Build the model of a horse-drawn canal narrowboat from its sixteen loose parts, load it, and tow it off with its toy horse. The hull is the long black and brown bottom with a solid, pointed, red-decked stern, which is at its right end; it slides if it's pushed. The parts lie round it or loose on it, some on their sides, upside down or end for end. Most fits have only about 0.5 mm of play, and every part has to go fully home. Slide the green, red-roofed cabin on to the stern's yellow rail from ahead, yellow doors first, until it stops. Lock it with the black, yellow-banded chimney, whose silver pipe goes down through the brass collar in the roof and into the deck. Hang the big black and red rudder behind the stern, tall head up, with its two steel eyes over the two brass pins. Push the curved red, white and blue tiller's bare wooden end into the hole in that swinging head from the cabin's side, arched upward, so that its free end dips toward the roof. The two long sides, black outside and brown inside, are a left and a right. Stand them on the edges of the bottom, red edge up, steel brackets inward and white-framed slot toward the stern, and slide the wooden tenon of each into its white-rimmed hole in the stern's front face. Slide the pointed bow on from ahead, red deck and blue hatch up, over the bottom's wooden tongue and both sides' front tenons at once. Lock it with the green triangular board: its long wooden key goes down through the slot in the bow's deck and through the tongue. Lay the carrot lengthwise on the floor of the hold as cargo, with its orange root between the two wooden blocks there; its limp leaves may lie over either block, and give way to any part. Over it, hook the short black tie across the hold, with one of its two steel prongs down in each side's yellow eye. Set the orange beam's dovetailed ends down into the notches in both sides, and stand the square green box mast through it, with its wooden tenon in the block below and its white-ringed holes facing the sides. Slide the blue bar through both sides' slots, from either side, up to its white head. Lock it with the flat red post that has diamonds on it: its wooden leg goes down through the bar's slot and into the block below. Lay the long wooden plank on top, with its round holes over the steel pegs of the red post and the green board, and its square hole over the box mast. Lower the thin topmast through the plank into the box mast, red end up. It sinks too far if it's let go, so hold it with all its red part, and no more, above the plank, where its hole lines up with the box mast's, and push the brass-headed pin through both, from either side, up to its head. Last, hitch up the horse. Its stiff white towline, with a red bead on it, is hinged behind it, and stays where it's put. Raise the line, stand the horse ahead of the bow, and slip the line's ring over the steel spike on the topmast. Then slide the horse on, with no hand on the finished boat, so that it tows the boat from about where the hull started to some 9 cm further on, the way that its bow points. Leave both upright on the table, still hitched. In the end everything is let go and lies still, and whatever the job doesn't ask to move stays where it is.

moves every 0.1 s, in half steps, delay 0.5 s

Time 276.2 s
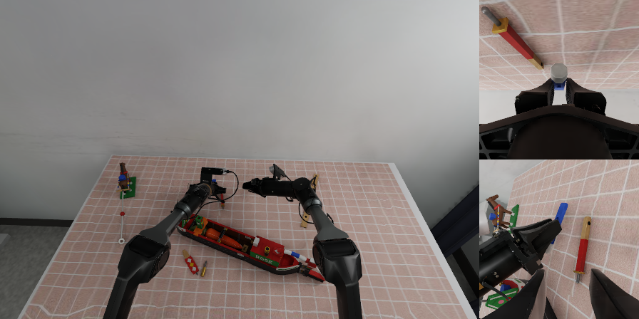C546 R507700404421546540558578523032 L472716420512569571401502515015

hold
R493474478507492490500
R484448457517484481500
R483426433527478471500
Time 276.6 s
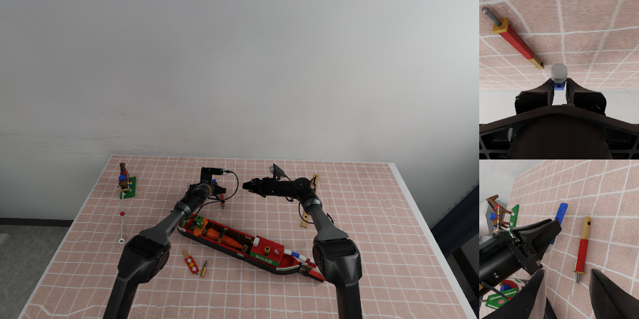C546 R507700404421546540558578523032 L472716420512569571401502515015

R480420417530472464500
R485420403534470460500 L521486481493494484490
R491424394536468456500 L540474460484488469490
R500430388538468454500 L561460435474484453490
R506434384538468454500 L578456416465482446490
R516442379538470454500 L591456399457482440490
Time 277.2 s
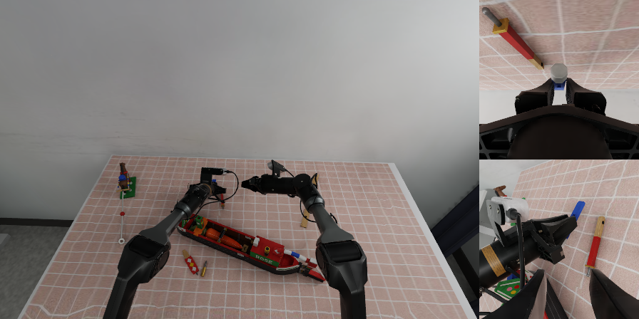C546 R505689398422549539562570536032 L472716420512569571401502515015

R522448377538470454500 L595458389453482438490
R532456374538470452500 L594460383449482438490
R538464372538470452500 L592460379447484441490
R548472372540472452500 L590458375445488443490
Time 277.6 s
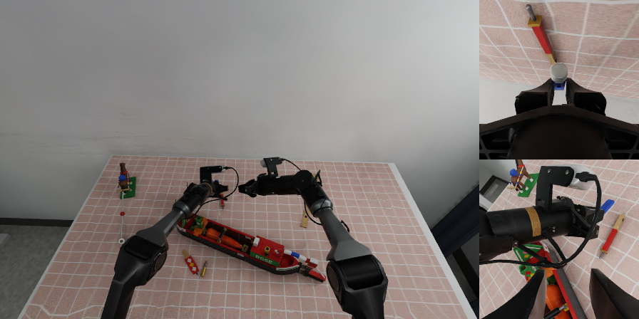C546 R503673381427557537566545561032 L477711414519572567402520507015

R554480373540472452500 L588458374443490447490
R560490381540474452500 L584454370441492449490
R564496385538474452500 L580452368442494451490
R565504401536478456500 L575450364440496453490
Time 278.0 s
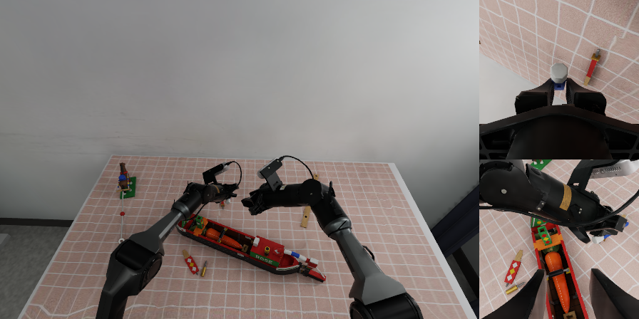C546 R506660359435565539560513579032 L492702397538576553415551488015

R564510413532480460500 L571448364438498453490
R542514450519488473500 L565444361436500455490
R523516479507496484500 L559440359434500455490
R510516498502500492500 L551438365434502457490
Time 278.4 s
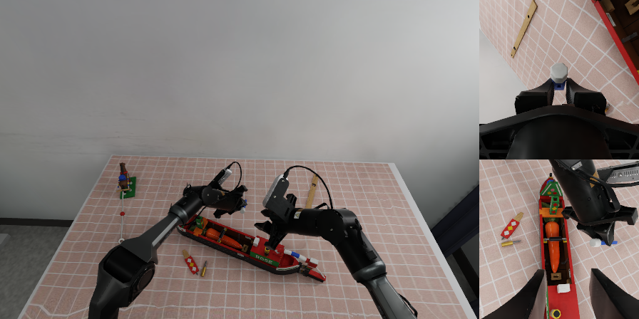C546 R515653337445570545545479587032 L505693378558574535436568464015

R506516504 L546438372434504461490
R504512504 L536444384438504465490
R502510506 L529450392442506469490
R502508506 L518468427461506480490
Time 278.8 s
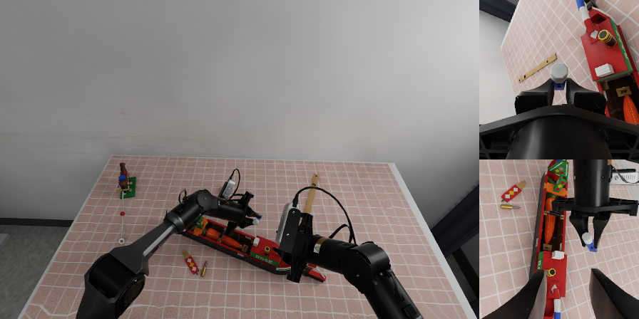C546 R523652323452570552529457586032 L516683358576563515456567440015

R502506506 L512482457479506489490
R500504504 L507494478490504496490
R500502504 L505500484494504498490
L505500486494504498490
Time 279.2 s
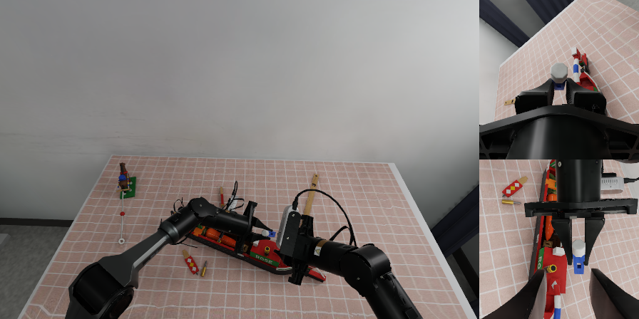C546 R524653323453571552528456586032 L523673340588548499471551419015

L505500486496504498490
L503500488496504500490
L502502490
L502500494
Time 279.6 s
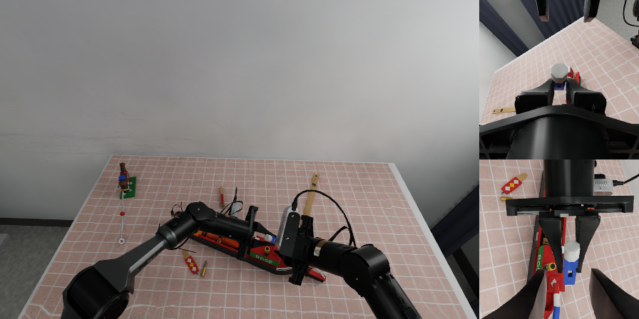C546 R524654323454572552528456585032 L524670334591542494474544414015

hold
hold
hold
hold
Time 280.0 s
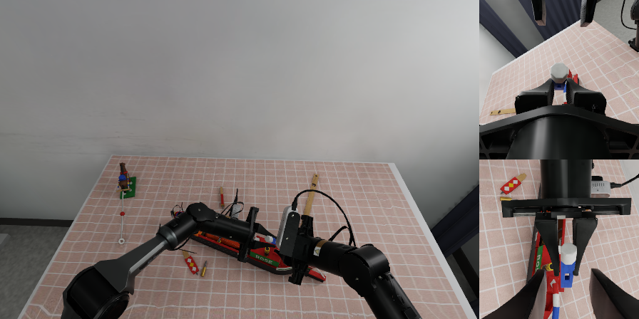C546 R524654323454572552528456585032 L524670333591541492473543414015

R490510508498500500500
R483520517
R479524521496500500500
R483522519
R487516515
R491512512
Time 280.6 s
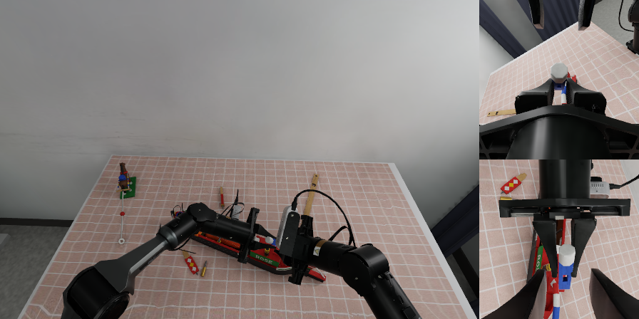C546 R524654324454572552528456585032 L525670332591541491473542413015

R493512510
R493512510
R494508506
R494506506
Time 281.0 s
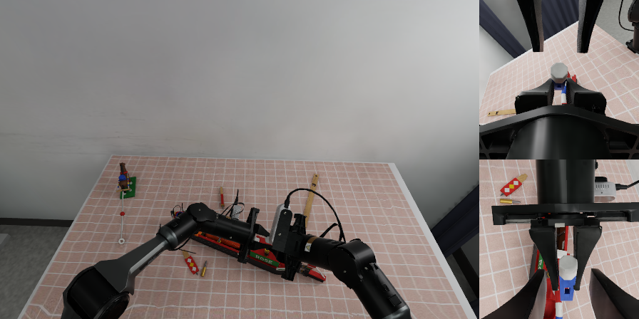C546 R521658326453573550528458586032 L525670332591541491473542414015

R494508506
R496506504
R498504502
hold
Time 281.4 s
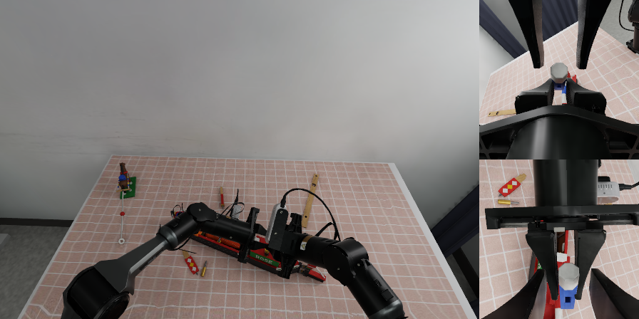C546 R519660328453573550528459586032 L525670332591541491473542414015

hold
hold
hold
hold
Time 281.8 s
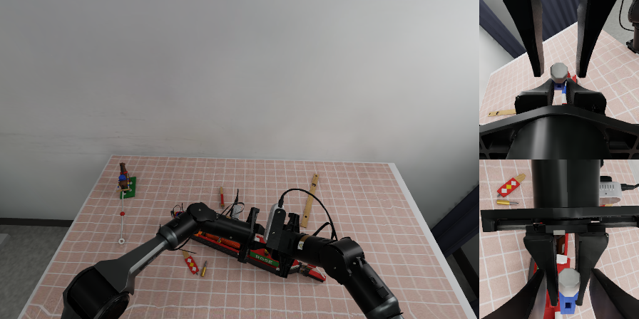C546 R519661329453573550528458586032 L525670332591541491473542414015

hold
R500498500500500500468
R500498500500500500468
R500498500500500500483
R500500500500500500486
R500500500500500500486
R500500500500500500486
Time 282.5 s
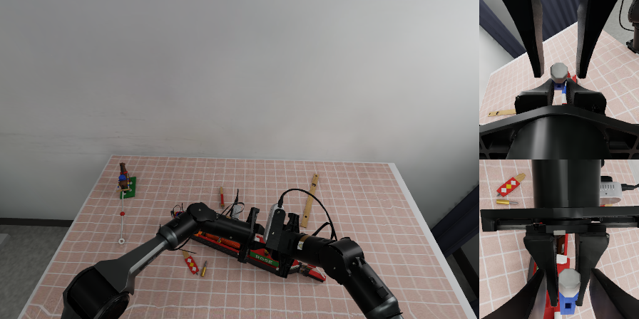C546 R518661329454573550528458586025 L525670332591541491473542414015

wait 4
L496502506504500502514
L493504510508500504513
L471496511508500502509
L450486510
L433478513510500504500
L427474514514500505500
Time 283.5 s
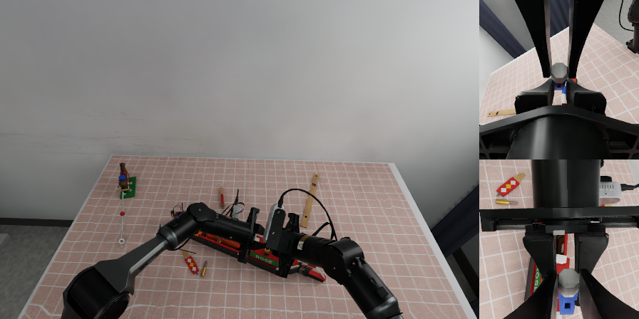C546 R519661329454573551528458586015 L525670332591541491473542414016

R477490515507488488490 L413478522533498512500
R451482530515476475490 L403484533547494518500
R430494537518462459490 L382490542561492527500
R420510534520456449490 L366494549570490535500
